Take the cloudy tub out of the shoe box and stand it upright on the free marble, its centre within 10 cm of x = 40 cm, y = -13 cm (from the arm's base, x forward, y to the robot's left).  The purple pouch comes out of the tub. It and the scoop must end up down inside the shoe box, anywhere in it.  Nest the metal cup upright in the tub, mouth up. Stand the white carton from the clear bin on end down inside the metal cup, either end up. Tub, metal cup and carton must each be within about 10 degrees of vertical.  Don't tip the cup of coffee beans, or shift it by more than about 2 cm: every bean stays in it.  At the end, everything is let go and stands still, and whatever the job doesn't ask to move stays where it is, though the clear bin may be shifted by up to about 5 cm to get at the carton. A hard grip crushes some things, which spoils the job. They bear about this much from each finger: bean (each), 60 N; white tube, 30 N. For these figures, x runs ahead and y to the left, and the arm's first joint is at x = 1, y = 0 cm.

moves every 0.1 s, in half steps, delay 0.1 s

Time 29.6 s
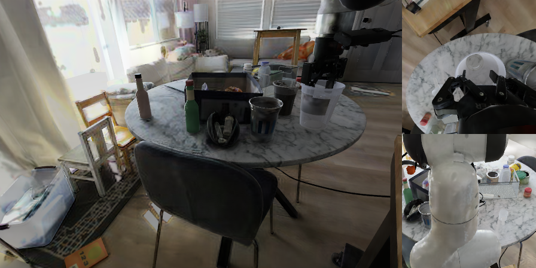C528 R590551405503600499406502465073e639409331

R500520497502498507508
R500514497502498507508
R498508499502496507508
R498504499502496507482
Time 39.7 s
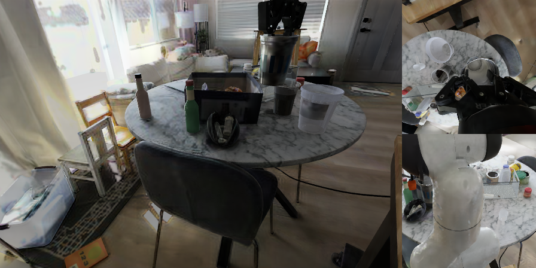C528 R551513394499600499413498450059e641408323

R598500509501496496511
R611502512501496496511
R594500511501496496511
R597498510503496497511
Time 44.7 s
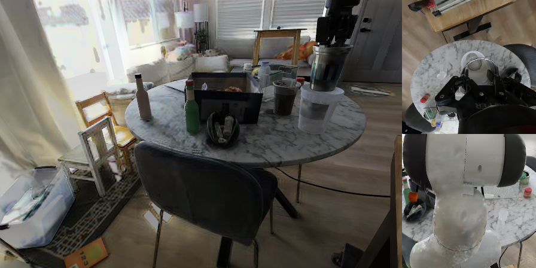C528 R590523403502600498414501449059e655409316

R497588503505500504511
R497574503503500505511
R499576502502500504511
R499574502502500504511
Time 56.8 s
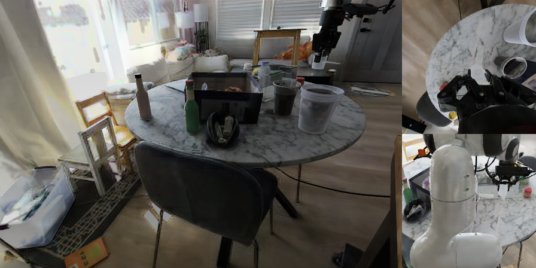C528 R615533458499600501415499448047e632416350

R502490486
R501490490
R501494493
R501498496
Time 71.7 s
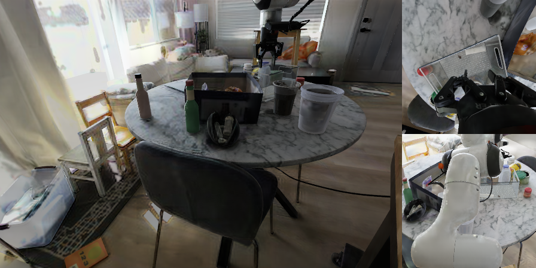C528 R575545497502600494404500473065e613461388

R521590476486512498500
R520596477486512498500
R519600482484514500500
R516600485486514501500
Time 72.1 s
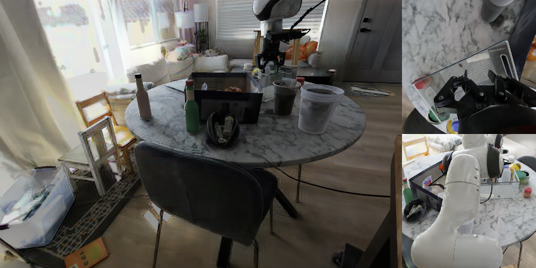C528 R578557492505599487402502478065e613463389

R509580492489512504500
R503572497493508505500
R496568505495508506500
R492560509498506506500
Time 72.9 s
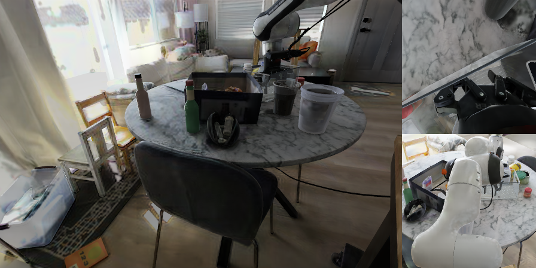C528 R582574487507597479402503483065e612471391

R460514503502504507500
R454512497503504508500
R463512502503502505500
R475512505503502505500
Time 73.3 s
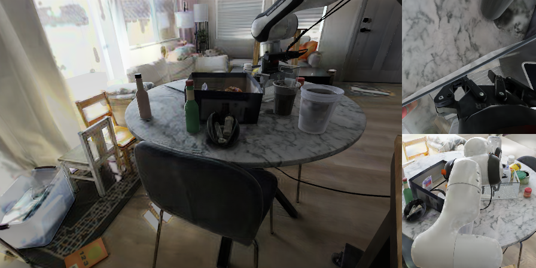C528 R579575486506597479401502483065e612472391

R485510508503504505500
R488510511503504505500
R484510512505504507500
R480510517508504507500
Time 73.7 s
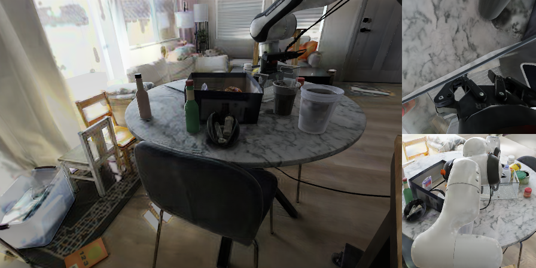C528 R577575486506598479401502483065e611472391

R477508517508502507500
R476506519509502505500
R474506517509502505500
R474506517509502505500
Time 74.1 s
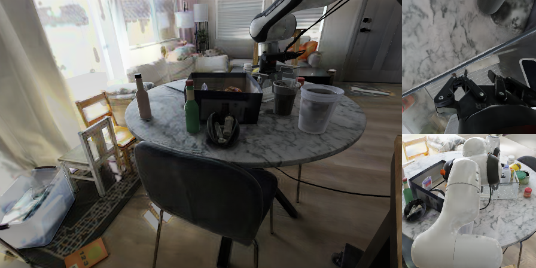C528 R576575488504598483401501484065e611472391

R477506514507502504500
R478506513507502504500
R477506514507502504500
R481506513506502502500
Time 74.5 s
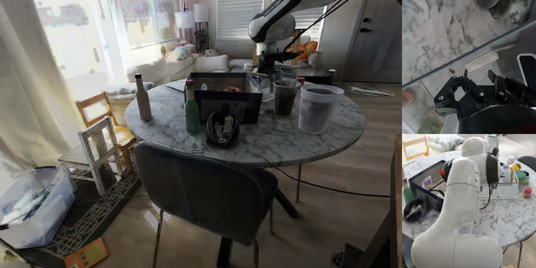C528 R573575490503599486401501484065e610472391

R484506510
R486508507
R489508506
R491508508
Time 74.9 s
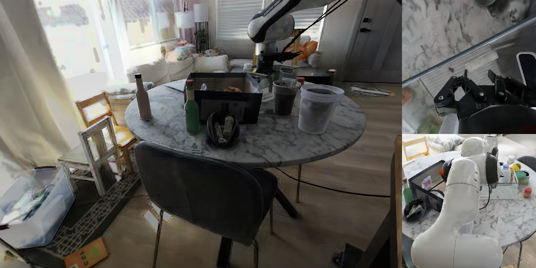C528 R572574490503599487401501484065e610472390

R491508508
R492508506
R492508506
R493508505
R493506505
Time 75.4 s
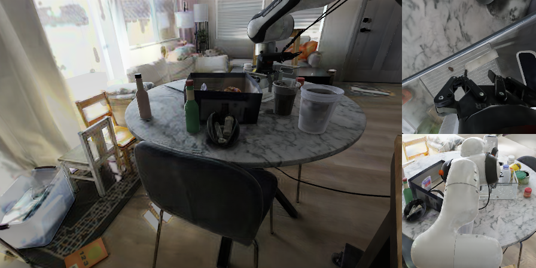C528 R572574491503599488401501485065e610472390

R495506503
R496506502
R497504500
hold
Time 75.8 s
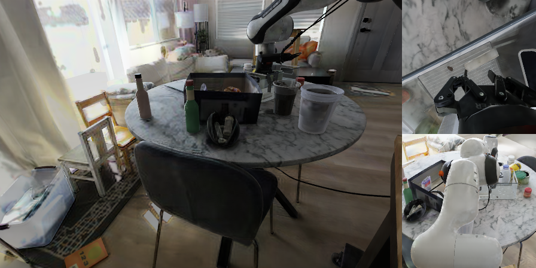C528 R571576491502599488401500485065e609473390

hold
R502494501
R503494500
R503494500
R503494500
R503496500
R503496500
R503496497
R503496497
R503498497
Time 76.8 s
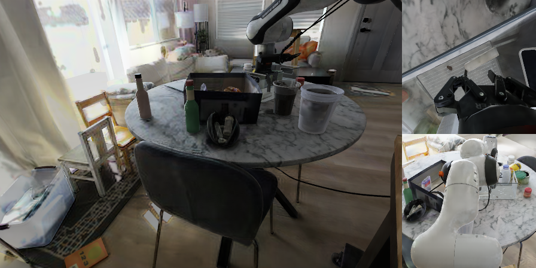C528 R571576491502599489401500485065e609474391

R503498497
R503498497
R514500505502508501500
R524502513504516501500
R535504491497514500500
R542504467490508499500
R535502466490504499500
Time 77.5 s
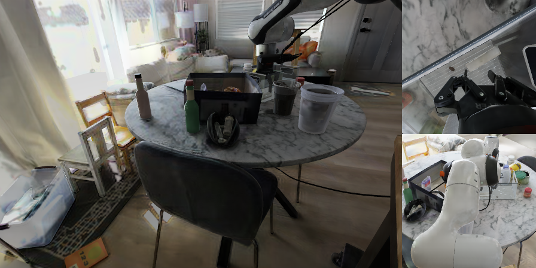C528 R574577491502599487400500490065e610473391

R521496470493502499500
R511492475
R497492473
R484492470
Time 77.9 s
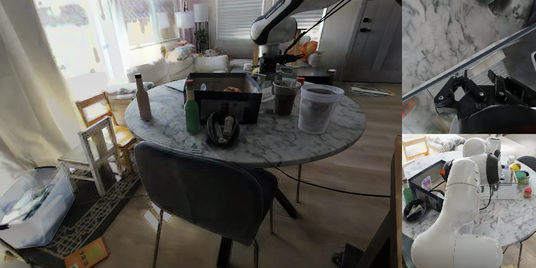C528 R576577489502599485400501491065e611472391

R484492478499510502493
R489492491500520500493
R500492503502530501488
R505492510503536500493
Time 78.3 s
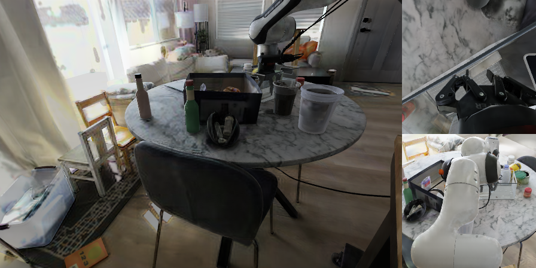C528 R573576488501599485400501497056e610471390

R502492515504542501488
R499492520507542501493
R498494517507532501493
R495496517508532499492
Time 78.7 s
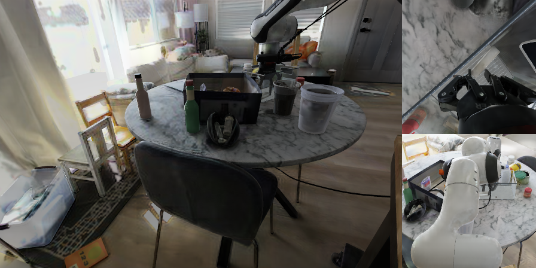C528 R574576490498599486401500517044e610471390

R496496520510536498493
R498496517508530497495
R495498514510530495493
R491500513510534495493
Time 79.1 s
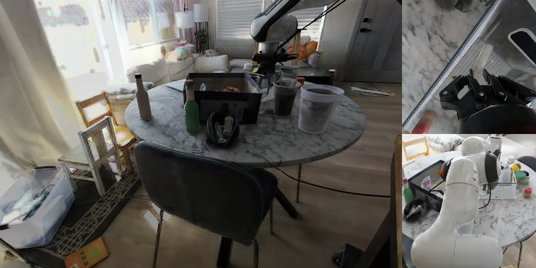C528 R573575492496599489406500533035e610471390

R494502510508526497495
R499504507507516498500
R506506505507508498500
R509506505505504497500
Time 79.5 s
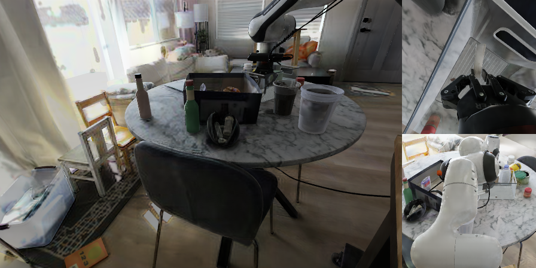C528 R570574493496600491410500544029e609471389

R510506504
R509504502
R507504501
R504502498
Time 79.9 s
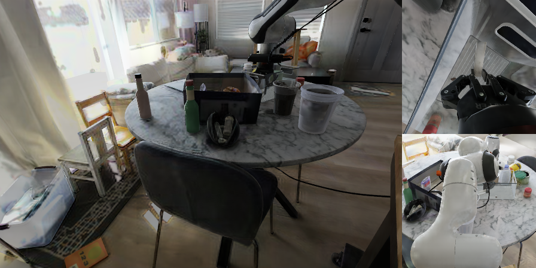C528 R571575493497600493411500545029e608470389

hold
R500494497
R500494497
R500494500
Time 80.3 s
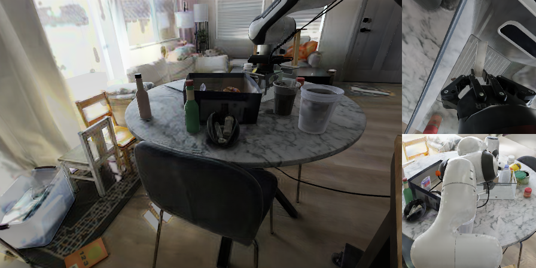C528 R572575493497600494411501545029e608470389

hold
hold
hold
hold
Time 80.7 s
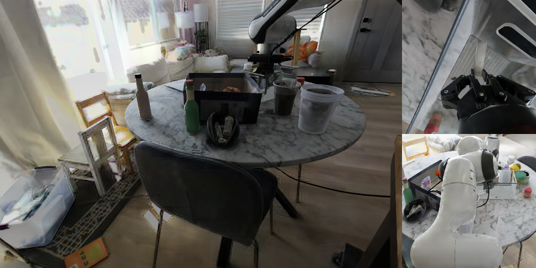C528 R572575493497600494411500545029e608469389

hold
hold
R500502500499498502491
R500502500499498502491
R500502500499498502494
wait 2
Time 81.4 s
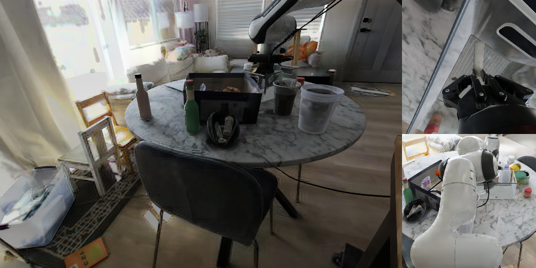C528 R572575493497600494411500545021e608469389

hold
hold
hold
hold
hold
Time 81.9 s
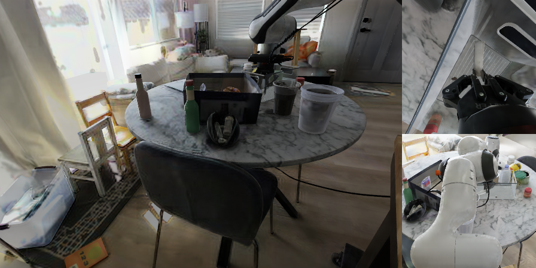C528 R572575493497600494411500545021e608469389

hold
hold
hold
hold
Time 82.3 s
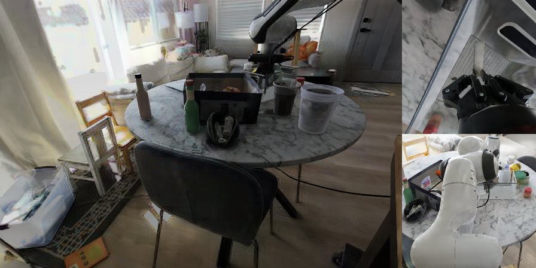C528 R572575493496600493410500544021e608469389

R503482503
R506464508
R508436512504500498500
R508412515505498497500
R508386509510494495500
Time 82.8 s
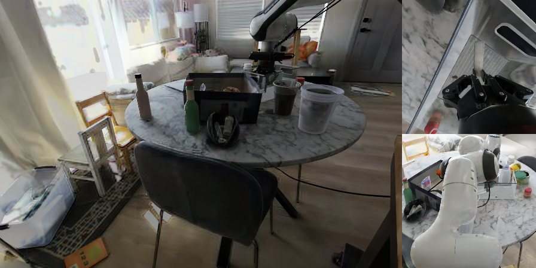C528 R572572494496600493410499545021e609468389

R507366504511490494500
R510358498514488491500
R512358489513488488500
R513368482512488486500
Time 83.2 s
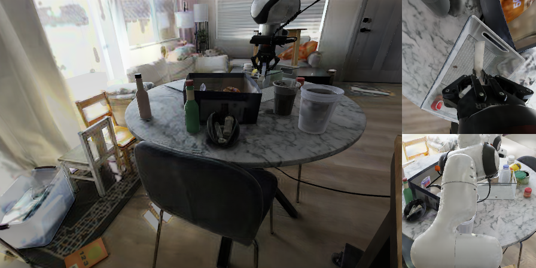C528 R571554498496600499409497540021e610461386

R514380481512490486500
R516418482509492489500
R517454483505496491500
R519482485504498493500
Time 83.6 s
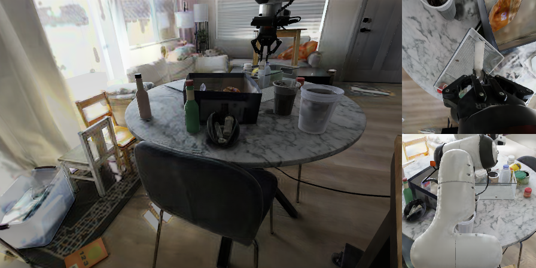C528 R571538497499600503407498536021e610452382

R519496487501500493500
R516496490504500493500
R512492492504500493500
R507488495504500495500
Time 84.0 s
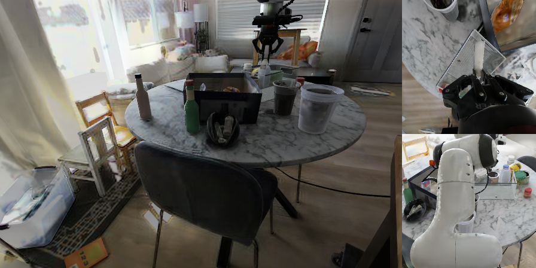C528 R573538496501600503406500535021e610450381

R501488498
R502492501
hold
R500502503
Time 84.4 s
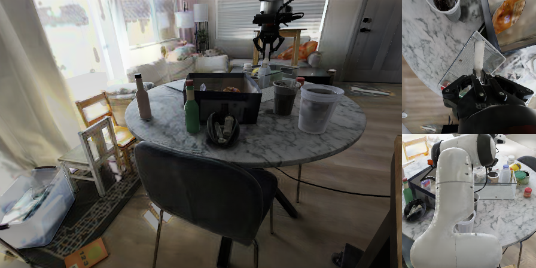C528 R573536495502600504406500535021e609448379

R499504504
R497504503
R497502503
R497502503
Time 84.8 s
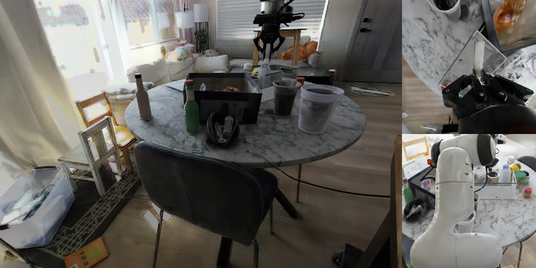C528 R573536495502600504406500535021e609448379

R497502503
R497502503
R497502503
R497502503
R497502503
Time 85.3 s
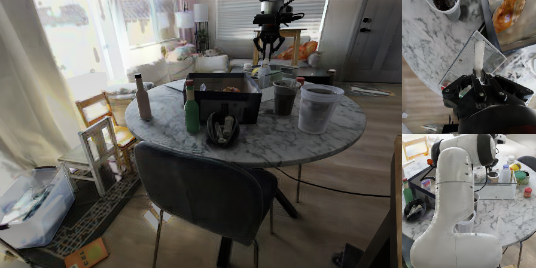C528 R573536495502600504407500536021e609447379

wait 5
R508498499507492504500
R518496495513486506500
R534492479522476511500
R550486458527468515500
R560478438527464518500
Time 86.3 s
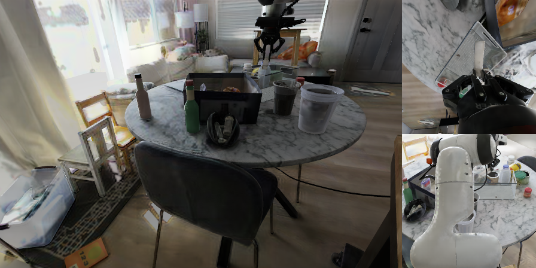C528 R575537499499599515405494530021e610445377

R563474422527462521500
R561474415527460524500
R562474416530460523500
R565476419531460522500
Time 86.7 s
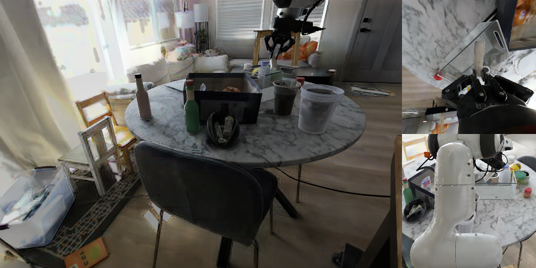C528 R582535497486594530402482511021e617433370

R566476422533460520500
R567474426534460519500
R564474433531464516500
R554476444526472510500
